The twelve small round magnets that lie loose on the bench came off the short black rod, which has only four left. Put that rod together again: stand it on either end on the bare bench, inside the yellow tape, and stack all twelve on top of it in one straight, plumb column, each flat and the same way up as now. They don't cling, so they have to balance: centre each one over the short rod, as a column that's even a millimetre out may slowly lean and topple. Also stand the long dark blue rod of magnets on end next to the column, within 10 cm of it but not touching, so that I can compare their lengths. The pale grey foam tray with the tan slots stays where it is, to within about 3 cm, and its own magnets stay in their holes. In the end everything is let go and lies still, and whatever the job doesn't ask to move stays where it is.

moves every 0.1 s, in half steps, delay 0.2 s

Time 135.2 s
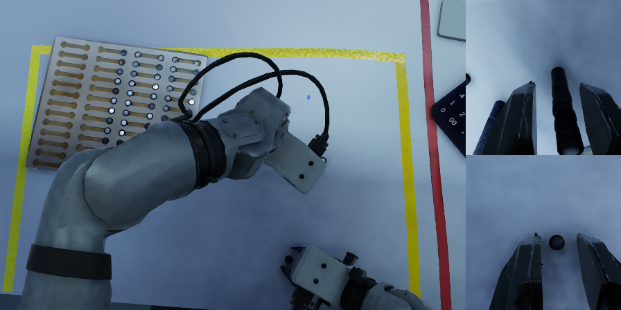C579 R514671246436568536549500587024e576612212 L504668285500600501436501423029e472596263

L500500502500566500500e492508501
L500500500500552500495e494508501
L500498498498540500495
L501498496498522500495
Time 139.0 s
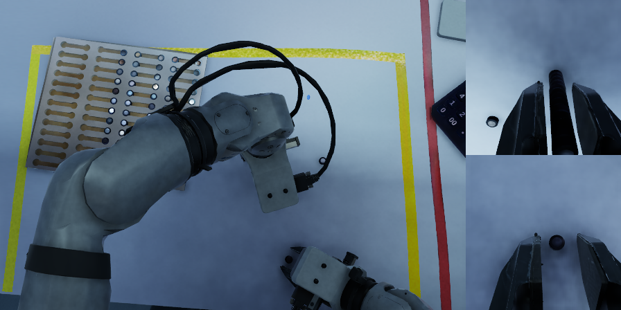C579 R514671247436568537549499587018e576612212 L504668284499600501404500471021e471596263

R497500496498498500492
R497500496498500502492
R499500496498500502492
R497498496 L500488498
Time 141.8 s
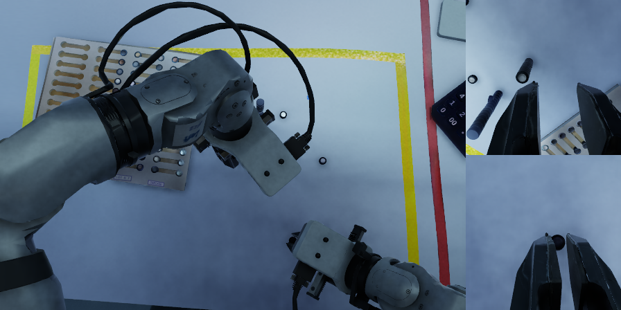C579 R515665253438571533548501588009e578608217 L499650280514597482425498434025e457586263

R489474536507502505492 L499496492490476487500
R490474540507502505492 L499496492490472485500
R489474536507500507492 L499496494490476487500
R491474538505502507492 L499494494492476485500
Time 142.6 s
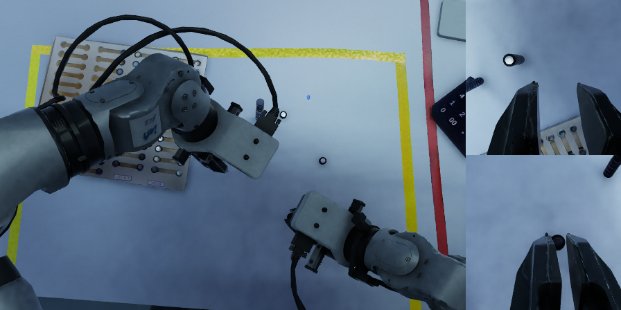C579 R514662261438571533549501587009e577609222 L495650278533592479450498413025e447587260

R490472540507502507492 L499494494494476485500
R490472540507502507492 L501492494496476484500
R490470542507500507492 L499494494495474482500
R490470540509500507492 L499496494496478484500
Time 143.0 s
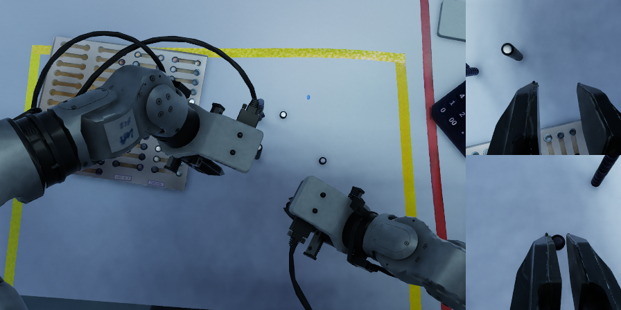C579 R514661265438572533549502587009e576609225 L494650278543588482464498407025e442588258

R491470540509502505492e493508511 L501494494496478484500
R490470540509502507492e493508511 L501492496498476484500
R490468542509502507492 L499492496498476484500
R494472541511502505492 L501494494498478484500
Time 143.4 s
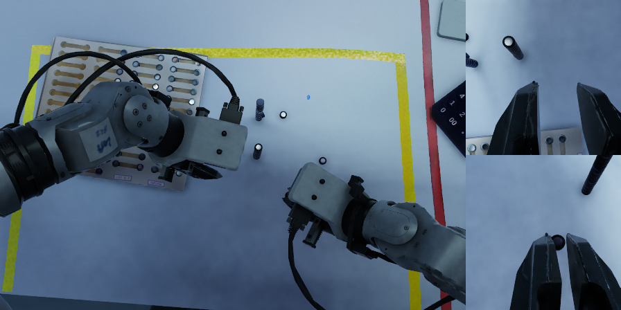C579 R513659268438571532548503588009e575609227 L492650277552584487479498402025e437589255

R490470540509502505492 L501494494498476484500
R489470538509502505492 L499492494499476482500e472516476
R491470536509502507492 L501492494499476482500e472516474
R491470534509500507492 L502490498502478484500
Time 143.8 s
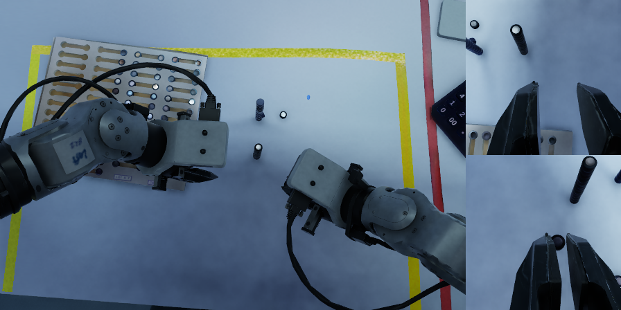C579 R513658271438572532549502587009e574610229 L491650277559580494492498400025e433590252

R489470534509500507492 L504488499502478484500
R488470530511500507492 L504490497502486488500
R490472528509502507492 L503492495502486488500
R488472528511502507492 L501492496502484486500
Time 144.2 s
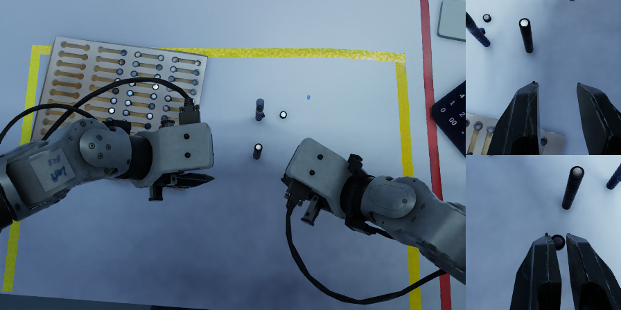C579 R513657274439572532548502588009e573610231 L489650276566575504509498400025e428592247

R488470532511502507492 L499492496502480484500
R488470530511502507492 L503490495502484486500
R488470530509502507492 L503490495504484487500
R486470530509500507492 L503492495504482485500
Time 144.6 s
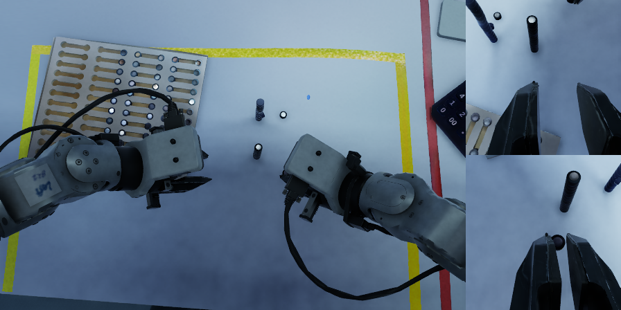C579 R513657275439572532548502587009e573610231 L488650276570571512518498402025e426592244

R486470532511500507492 L501492496504480483500
R488472530511502507492 L503492495504484485500
R486474526511502507492 L501492496504484487500
R484472527511500507492 L499494494504482487500
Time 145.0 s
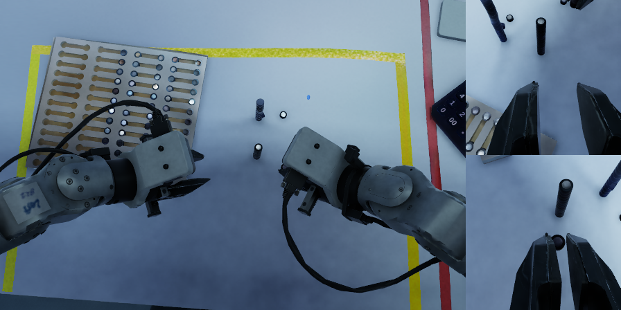C579 R512656277439572532549503587009e572610233 L487649276573565523531499405025e423593240

R482472527511500507492 L497494492504478485500
R484474527509502507492 L499494494502484488500
R487474524509502507492 L503494493501492492500
R489474522511502507492 L505496495
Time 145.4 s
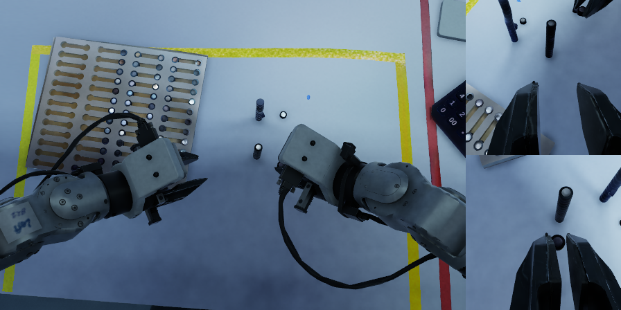C579 R511656278438572532548503588009e571611234 L485649276573560533542499409025e422594237

R489472522511500507492 L503498493
R489472522511500507492 L503498493
R489472522511500507492 L505498493
R492478517509502507492 L503498495
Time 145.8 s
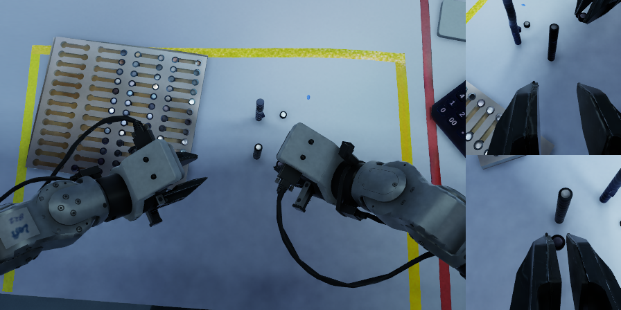C579 R511656278438572532548503587009e571611234 L485648276573558535544499410025e421594237

R495484511507500503492
R497492507
hold
hold
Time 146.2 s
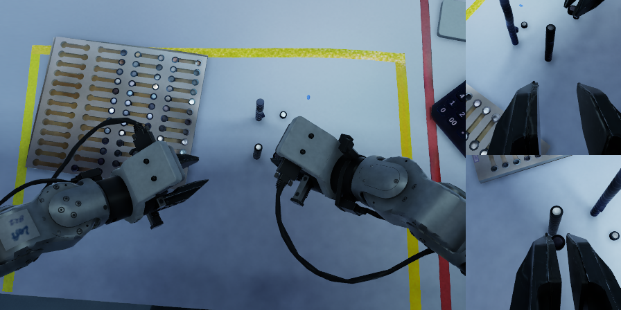C579 R509653280437569535549501587009e571611235 L486648275574558535544498410025e421594237

hold
R489500506
R481502511
R480504513
R487510510
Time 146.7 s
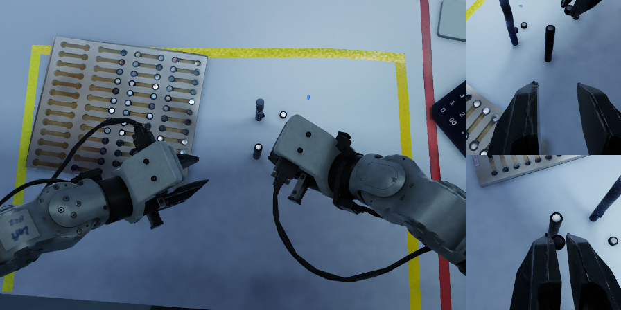C579 R508652281436568535548500588009e570611236 L486648275574558535544498410025e421594237

R489508508
R493508507
R493506507
R493506507
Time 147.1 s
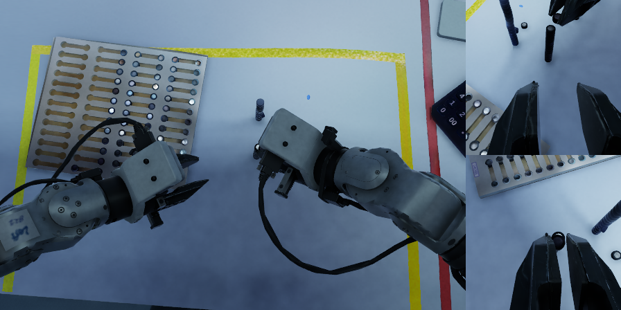C579 R504653283436568535548500588009e567612238 L486648275574558535544498410025e421594237

R497506505
R500510502
R502512502
R502510502
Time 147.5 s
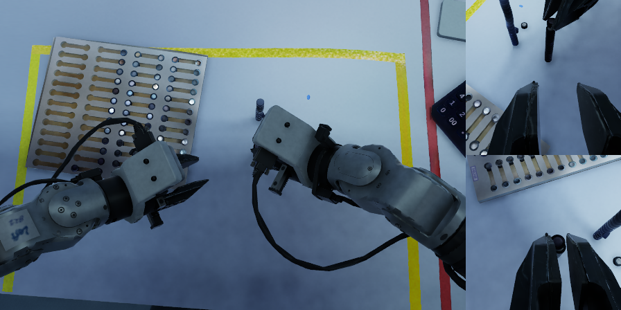C579 R503653283436569535548501588009e566613240 L486648275574558535544498410025e421594237

R502506502
R502506500
R502506500
R502504500
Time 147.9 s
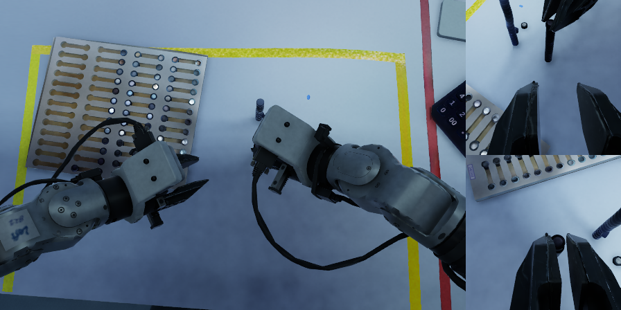C579 R503654284436569535548500588009e566613240 L486648275574558535544498410025e421594237

hold
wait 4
R500502500498500500517
R500502500498500500517
R500500500500500500512
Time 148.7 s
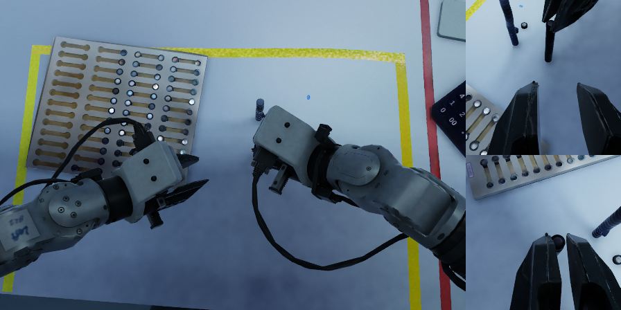C579 R503655284437569535548500587011e566613239 L486648275574558535544498410025e421594237

hold
hold
hold
hold
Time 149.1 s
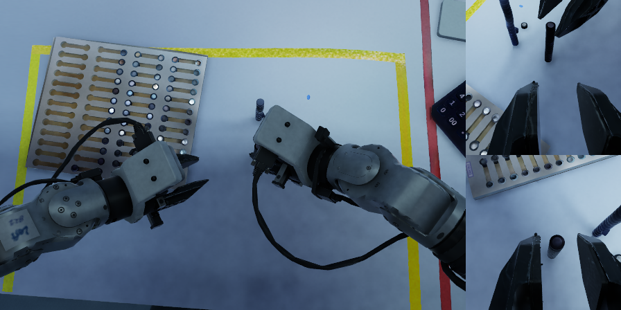C579 R503655284437569535549500587024e566614239 L486648275574558535544498410025e421594237

R517498492
R532494483
R552504482
R559514488
R566528495
R565530503
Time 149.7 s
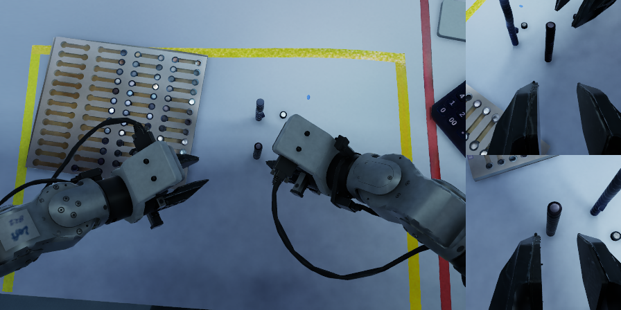C579 R510656281437570534549501587024e570612235 L486648275574558535544498410025e421594237

R559530504
R539520503
R535518501
R534518499
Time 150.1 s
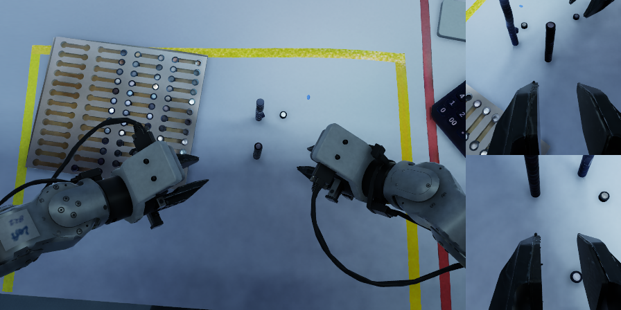C579 R521661280436569535549501587024e573611229 L486648275574558535544498410025e421594237

R536520499
R530518500
R526514500
R522512499
